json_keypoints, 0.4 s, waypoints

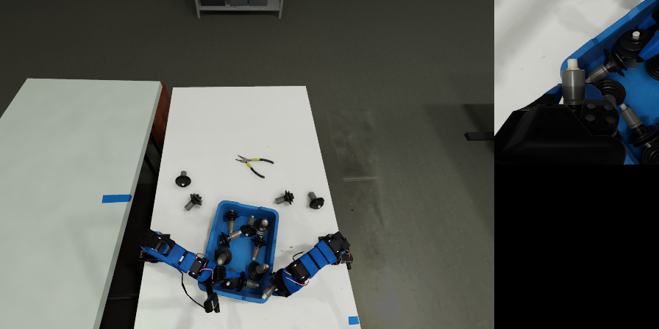R -137 -78 125, -24 37 -90, 74 67 8, 25. L -117 70 62, -19 -41 -89, -22 90 -37, 78. Camera -183 9 954, 50 -2 -86, 1 -100 2
{"right": {"points": [-108.5, -122.7, 233.0, -154.0, -93.5, 123.6, -120.9, -63.2, 127.1]}, "left": {"points": [-94.6, 119.5, 168.8, -127.8, 114.0, 43.6, -106.3, 25.7, 80.1]}}

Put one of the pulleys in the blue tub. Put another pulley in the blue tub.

{"right": {"points": [-95.6, -99.2, 238.1, -128.8, -64.9, 127.1, -110.4, -44.0, 131.6]}, "left": {"points": [-72.5, 122.4, 209.3, -103.1, 117.6, 82.7, -82.5, 26.1, 122.1]}}
